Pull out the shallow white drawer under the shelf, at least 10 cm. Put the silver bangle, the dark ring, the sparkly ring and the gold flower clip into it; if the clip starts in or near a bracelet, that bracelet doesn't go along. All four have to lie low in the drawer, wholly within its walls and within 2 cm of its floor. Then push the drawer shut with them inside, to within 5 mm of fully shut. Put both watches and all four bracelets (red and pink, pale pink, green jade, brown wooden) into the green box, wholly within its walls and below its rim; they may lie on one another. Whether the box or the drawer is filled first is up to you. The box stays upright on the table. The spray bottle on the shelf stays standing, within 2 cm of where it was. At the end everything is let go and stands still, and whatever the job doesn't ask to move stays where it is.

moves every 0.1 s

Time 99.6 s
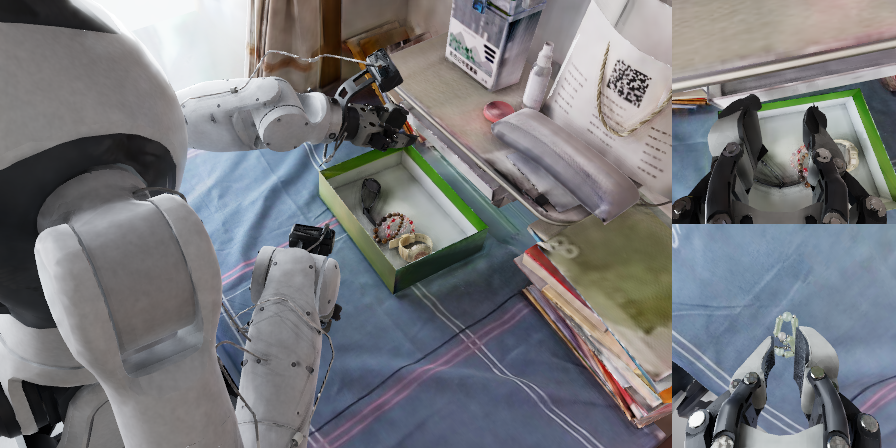C551 R494724383507592540599500483016e481666281 L532685451585541532535500406039e401672442

R512483528508501498490 L468502492500500501540
R515481531509501498490 L465501503499500502540
R515481531509501498490 L466499511498500503540
R515480531509502498490 L467498518499500503540
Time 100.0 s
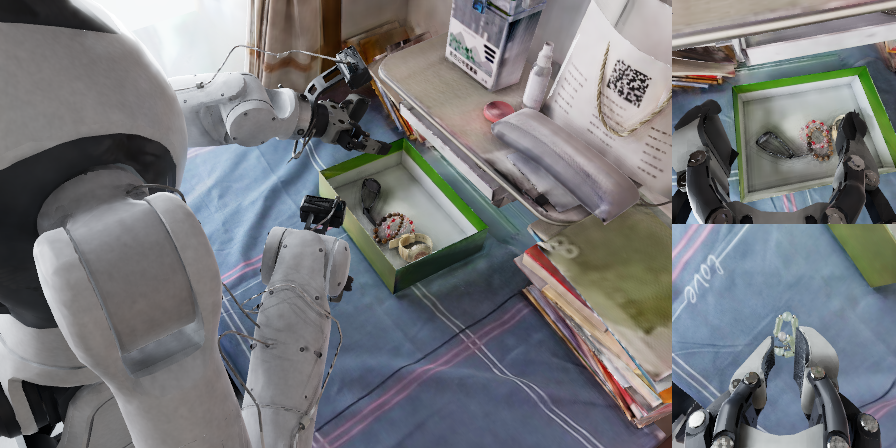C551 R499717395510586550598500482016e482670287 L519685453584544531535500406098e389672445

R514481531508502498490 L468498518499500503529
R514483532508501498490e509506519 L468499520499499503514
R515484533508501498490e509506520 L469498521499499503500
R515488533508501498490 L470498522499500503500
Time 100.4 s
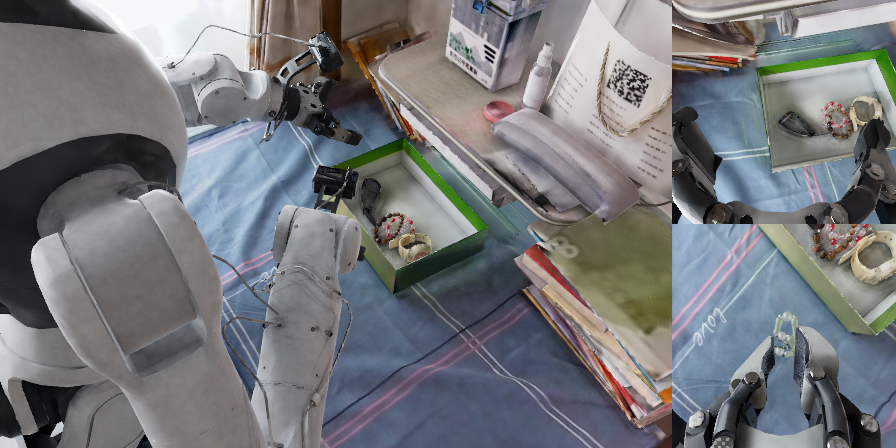C551 R504711408513579559598499480016e484672294 L506684461582548531535500406119e378669449

R514490535508501499490 L470498523499500503500
R515494534507501499490 L474498520
R515495535507501498490 L479499517500499502500
R515498534506501498490 L485500512
